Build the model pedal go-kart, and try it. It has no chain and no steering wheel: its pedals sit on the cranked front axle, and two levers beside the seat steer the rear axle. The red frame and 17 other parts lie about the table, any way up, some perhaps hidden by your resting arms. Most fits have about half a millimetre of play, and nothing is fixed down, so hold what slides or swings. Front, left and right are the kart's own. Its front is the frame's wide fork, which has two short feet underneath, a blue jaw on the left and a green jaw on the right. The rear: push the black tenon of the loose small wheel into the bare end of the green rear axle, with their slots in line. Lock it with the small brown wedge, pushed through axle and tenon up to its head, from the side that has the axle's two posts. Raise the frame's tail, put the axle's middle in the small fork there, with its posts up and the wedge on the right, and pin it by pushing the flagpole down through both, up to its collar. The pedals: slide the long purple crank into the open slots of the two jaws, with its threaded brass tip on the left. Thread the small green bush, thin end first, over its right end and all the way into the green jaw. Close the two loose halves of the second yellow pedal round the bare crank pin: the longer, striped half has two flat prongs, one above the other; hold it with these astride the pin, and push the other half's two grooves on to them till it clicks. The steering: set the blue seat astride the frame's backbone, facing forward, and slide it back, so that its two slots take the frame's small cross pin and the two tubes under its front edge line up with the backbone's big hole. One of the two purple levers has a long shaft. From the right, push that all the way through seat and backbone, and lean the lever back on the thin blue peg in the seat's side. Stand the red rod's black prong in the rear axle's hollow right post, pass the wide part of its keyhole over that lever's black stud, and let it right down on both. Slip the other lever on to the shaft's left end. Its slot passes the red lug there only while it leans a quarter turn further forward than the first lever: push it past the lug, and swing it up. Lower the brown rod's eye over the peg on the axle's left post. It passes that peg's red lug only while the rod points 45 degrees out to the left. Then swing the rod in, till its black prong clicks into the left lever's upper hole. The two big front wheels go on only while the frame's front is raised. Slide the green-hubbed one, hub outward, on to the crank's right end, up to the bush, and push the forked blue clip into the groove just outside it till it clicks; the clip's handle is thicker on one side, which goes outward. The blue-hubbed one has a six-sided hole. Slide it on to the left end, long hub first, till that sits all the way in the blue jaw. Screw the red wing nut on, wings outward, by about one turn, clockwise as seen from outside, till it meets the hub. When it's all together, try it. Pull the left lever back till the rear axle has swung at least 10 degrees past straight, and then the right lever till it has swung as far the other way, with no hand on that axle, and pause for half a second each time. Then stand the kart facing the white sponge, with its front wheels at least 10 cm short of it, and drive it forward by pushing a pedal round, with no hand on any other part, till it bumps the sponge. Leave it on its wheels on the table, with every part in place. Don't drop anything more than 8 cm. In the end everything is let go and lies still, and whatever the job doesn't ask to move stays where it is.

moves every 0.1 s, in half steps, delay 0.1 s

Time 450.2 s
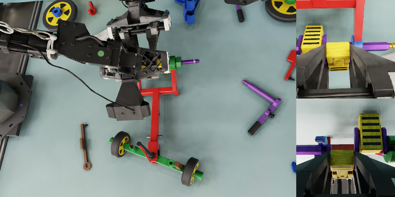C563 R457661346498580440600500496027 L457658337500594534400498503027

R505500510
R505500510
R505500512
R505498512
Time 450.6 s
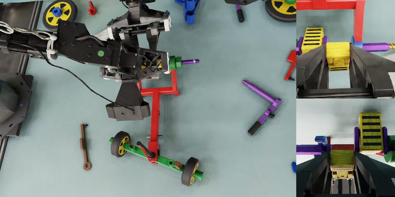C563 R457661345498580440600500496027 L457658337500594534400498504027

R505498512
R505498512
R505498512
R505498510
R503498510
R503498510
R505498510
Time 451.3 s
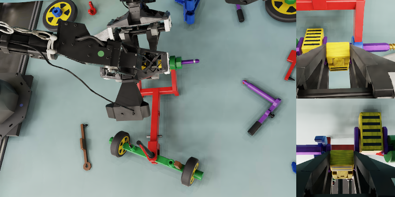C563 R457661345497580440600500496027 L457658337500594534400498504027

R503498510500502502514 L500498502500500500514
R503500510500502500513 L500498502500500500512
R503494510500502500509 L500494498500500500509
R503490512 L499488492
